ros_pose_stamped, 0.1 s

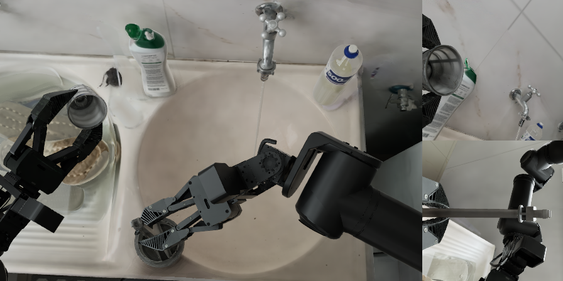R 231 104 214, -43 82 -37, 89 45 -5, 13. L 451 213 239, 86 -51 -5, -35 -52 -78, 58. Camera 208 -8 997, 23 1 -97, 4 -100 0
right_pose: {position: {x: 0.2314, y: 0.1042, z: 0.2138}, orientation: {x: -0.447, y: -0.698, z: -0.277, w: 0.486}}
right_gripper: {position: 0.0126}
left_pose: {position: {x: 0.4507, y: 0.2126, z: 0.2393}, orientation: {x: -0.547, y: 0.475, z: -0.678, w: 0.122}}
left_gripper: {position: 0.0583}

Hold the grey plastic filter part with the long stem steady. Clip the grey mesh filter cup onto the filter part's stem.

right_pose: {position: {x: 0.2315, y: 0.1042, z: 0.2138}, orientation: {x: -0.447, y: -0.698, z: -0.276, w: 0.486}}
right_gripper: {position: 0.0000}
left_pose: {position: {x: 0.4360, y: 0.2064, z: 0.2643}, orientation: {x: -0.488, y: 0.500, z: -0.692, w: 0.179}}
left_gripper: {position: 0.0181}
